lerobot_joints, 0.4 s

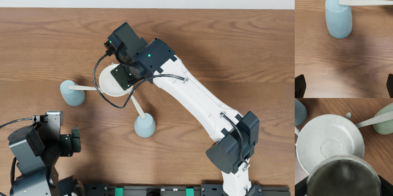R joints 44 118 118 -65 0 2, 355 87 205, 29 28 -92, 67 -75 -2, 64. L joints 21 29 33 -53 15 16, 186 280 163, 68 0 -73, 1 -100 1, 89. Camera 28 35 899, 34 -1 -94, 0 -100 1
{"right_j1.pos": 44.0, "right_j2.pos": 118.1, "right_j3.pos": 117.8, "right_j4.pos": -65.4, "right_j5.pos": -0.2, "right_j6.pos": 1.9, "right_grip.pos": 70, "left_j1.pos": 21.4, "left_j2.pos": 28.9, "left_j3.pos": 33.2, "left_j4.pos": -53.4, "left_j5.pos": 15.4, "left_j6.pos": 16.0, "left_grip.pos": 97}

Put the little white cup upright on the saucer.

{"right_j1.pos": 46.3, "right_j2.pos": 128.8, "right_j3.pos": 131.4, "right_j4.pos": -69.8, "right_j5.pos": -0.3, "right_j6.pos": 0.3, "right_grip.pos": 62, "left_j1.pos": 21.4, "left_j2.pos": 28.9, "left_j3.pos": 33.2, "left_j4.pos": -53.4, "left_j5.pos": 15.4, "left_j6.pos": 16.0, "left_grip.pos": 98}
